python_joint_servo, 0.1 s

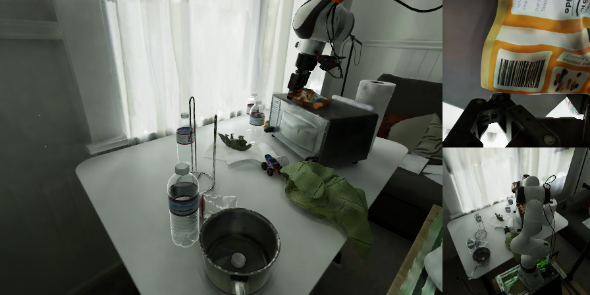R joints -38 24 11 -103 3 136 -41, 613 -309 212, 19 3 -98, -19 98 0, 71. Camera 105 493 419, 69 -57 -45, -63 -78 3
arm.servo_j([-0.667, 0.423, 0.188, -1.794, 0.058, 2.380, -0.721])
arm.gripper.move(0.071)

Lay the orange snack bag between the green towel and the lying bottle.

arm.servo_j([-0.707, 0.364, 0.223, -1.875, 0.102, 2.397, -0.842])
